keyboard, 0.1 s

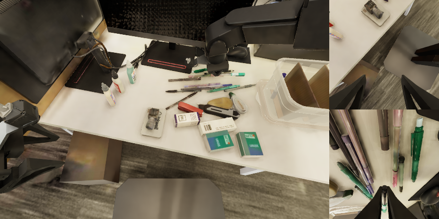R 202 419 407, 32 94 12, 2 -13 99, 8. L -217 291 73, 43 87 24, 49 0 -87, 56. Base. Camera 461, 0 87 50, 100 0 0

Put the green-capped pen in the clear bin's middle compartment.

R> r8 s3 i2 e1 j1 x8 B 0 0 0.1
